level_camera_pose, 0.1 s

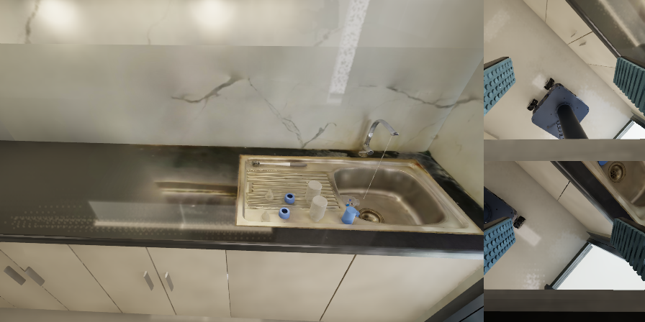R 496 321 244, -3 96 29, 77 -17 61, 84. L -501 325 244, 0 96 28, 75 -18 64, 84. Base. Head 0 37. Camera 724, 0 61 80, 100 0 0
R624580311497596529577483561084 L375581311500596528575482564084 B500500500 E500500

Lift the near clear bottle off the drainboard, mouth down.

B510503500
